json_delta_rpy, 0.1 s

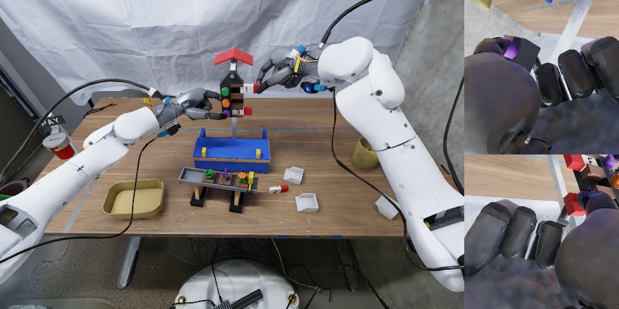R 602 -37 295, 3 48 -88, -99 15 5, 10, tips -64 -155 216, -64 -173 217, -31 -144 124, -10 -148 122, 4 -150 110. L 602 61 212, -2 -87 -50, 100 -2 1, 38, tips -53 138 227, -52 187 228, -23 143 133, -4 147 129, 10 155 118. Camera 42 15 612, 69 3 -73, 3 -100 -1

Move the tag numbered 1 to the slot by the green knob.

{"right": {"position": {"x": 0.2, "y": 5.2, "z": -0.5}, "grip": 0.00}, "left": {"grip": 0.27}}
